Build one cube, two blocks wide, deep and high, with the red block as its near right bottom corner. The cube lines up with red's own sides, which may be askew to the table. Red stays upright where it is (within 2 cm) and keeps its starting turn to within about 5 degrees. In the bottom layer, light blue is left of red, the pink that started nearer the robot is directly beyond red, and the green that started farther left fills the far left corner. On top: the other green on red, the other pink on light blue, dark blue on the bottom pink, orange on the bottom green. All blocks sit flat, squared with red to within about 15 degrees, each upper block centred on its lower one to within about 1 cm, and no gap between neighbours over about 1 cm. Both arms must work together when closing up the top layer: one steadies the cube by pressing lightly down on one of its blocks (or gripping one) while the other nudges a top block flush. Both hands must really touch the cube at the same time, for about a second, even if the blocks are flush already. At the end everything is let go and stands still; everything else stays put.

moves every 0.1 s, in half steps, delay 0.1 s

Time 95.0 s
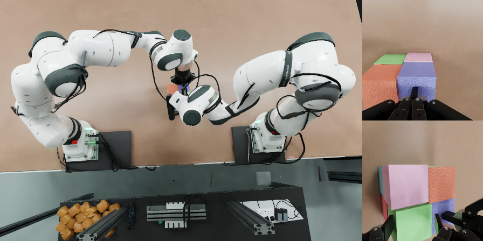C578 R501785337493587549487450586067e590645313 L500784351504597477599500516000e401661325

hold
L502504500
L502508500
L502508500
L502508500
L502508500
L502508500
L502506500
R502498502 L502506500
L502506500
L502506500
L502506500
R500498502 L502506500
R500498502 L502506500
R500498502 L502506500
R500498502 L502506500
R500498502 L502506500
R500500502 L502506500
R500500502 L502506500
L502506500
L500506500
L500506500
L500506500
L500506500
L500506500
L500506500
L500506500
L500506500
R502500500 L500504500
R502500498 L500502498
R502500496 L500500498
R502500496 L500500498
R502500494 L500498498
R502500492 L500496498
R502500490 L500494498
R502500490 L500492498
R505498480 L500482498
R505496470 L500472498
R508486460 L500446504
R510478452 L498420508
R510468452 L495394514
R514458455 L489374518
R514458465 L485384515
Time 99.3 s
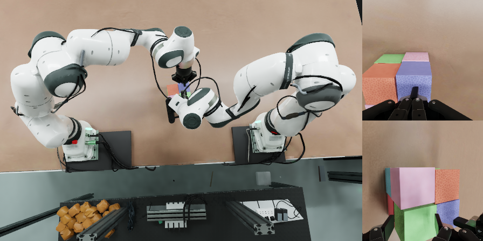C578 R501785333492587549486450586067e590645312 L501780352504597477599500516000e400661325

R516450465 L483388513498498500540
R520446463 L482396509498498500540
R522440459500500500522 L484414505498498502540
R524440457500500500522 L484428499498498502540
R526444461502500500521 L486442497498498500540
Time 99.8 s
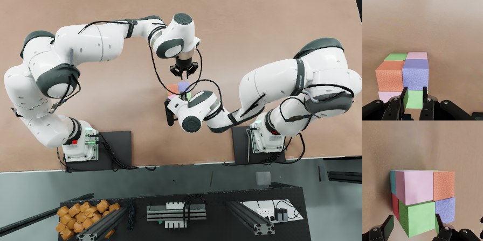C578 R500777328492587549487450586074e595643306 L501765356504597478599499516033e397658323

R528452465502502500508 L486450495498498500540
R527466473 L484456495496498502537
R525474475 L484456493496498502524
R525478475 L486458493496498500512
R523478475 L486458493
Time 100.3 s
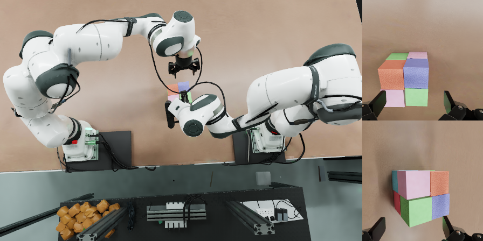C578 R501770325492586550487449585089e601641301 L501763357504597477599500516088e396657323

R523476473 L486460493
R521476473 L486460493
R521478475 L488464493
R521480477 L490472496
R521484479 L494486496
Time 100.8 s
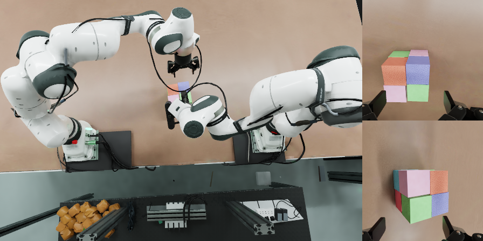C578 R501768323492586550487449585089e603641299 L500759357504597476599500517088e395656322

R521488481 L496500496
R521492481 L498510496
R521494481 L498512496
R521494481 L500510498
R517492485 L502506500
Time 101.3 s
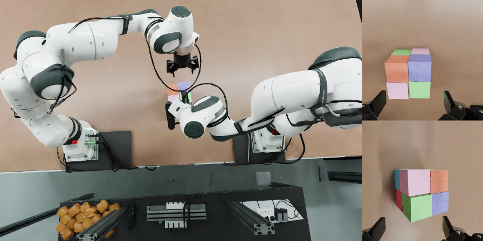C578 R502767322493586550487450585089e604641298 L499757356504597476599500516088e394655322

R512492491 L504504502
R506494496 L506502504
L506502504
L504502502
R498504500
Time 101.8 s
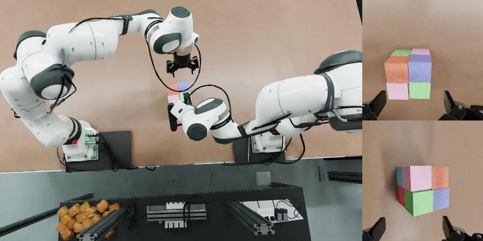C578 R504765321492586550487449585089e607641296 L499758356504597476599500516088e394655322

R496504500
R496504500
R496504500
R496504500
R496504500
R496504500
R496504500
R496504500
R496504500
R496504500
R496504500
R496504500
R496504500
R496504500
R496502500
hold
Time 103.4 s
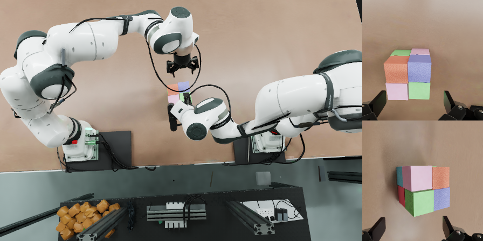C578 R504766321493586550487450585089e607641296 L499758356504597476599500516088e394655322

hold
hold
hold
hold
hold
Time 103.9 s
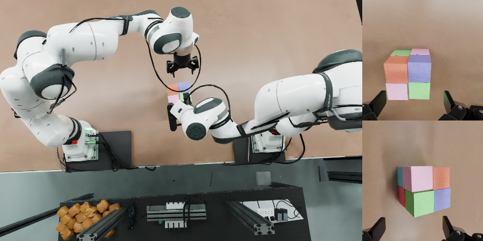C578 R504766321493587550487450586089e607641296 L499758356504597476599500516088e394655322

done
